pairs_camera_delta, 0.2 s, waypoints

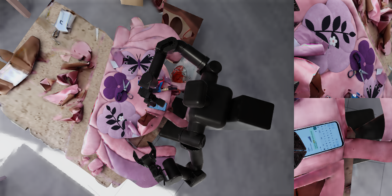R 56 51 1334, 25 32 91, -49 86 -17, 0. L -47 326 1185, -44 -51 74, 83 -54 12, 103. Camera 1536, 0 -18 -98

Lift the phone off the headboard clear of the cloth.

R: position x=+1 y=+0 z=+4 rotation rx=+0.4 ry=-0.9 rz=-2.4 grip=+41 | L: position x=+0 y=+0 z=+0 rotation rx=-0.1 ry=+0.0 rz=+0.2
